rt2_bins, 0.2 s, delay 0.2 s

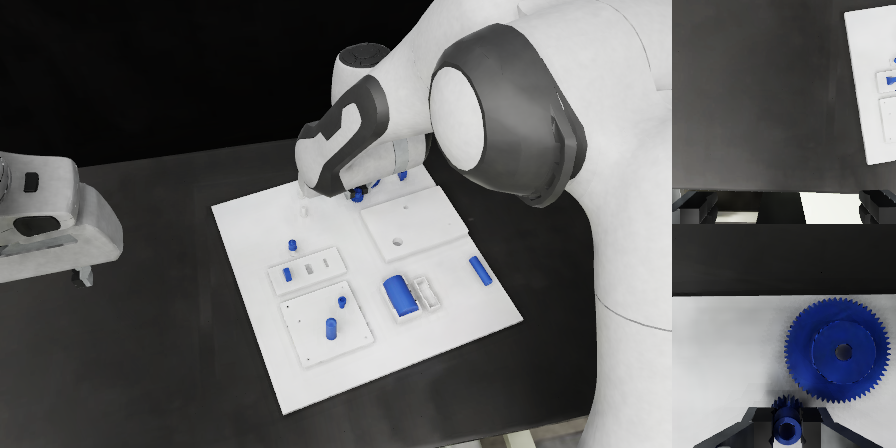R 593 -150 29, 0 0 -100, 17 -98 0, 15. L 328 249 298, -1 -2 -100, 2 -100 2, 78. Camera -8 16 796, 57 -12 -81, -21 -98 0

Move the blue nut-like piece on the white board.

0 129 130 136 128 128 128 255 128 128 128 128 128 128 0
